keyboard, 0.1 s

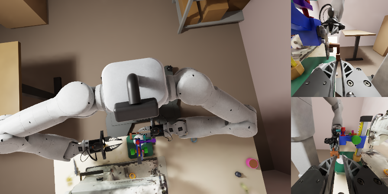R -136 947 -98, 96 23 15, 16 -3 -99, 20. L -47 1003 -55, -95 28 -12, -11 3 99, 9. Camera 1047, 0 99 16, 100 0 0

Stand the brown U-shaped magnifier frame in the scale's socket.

L> f2 x9
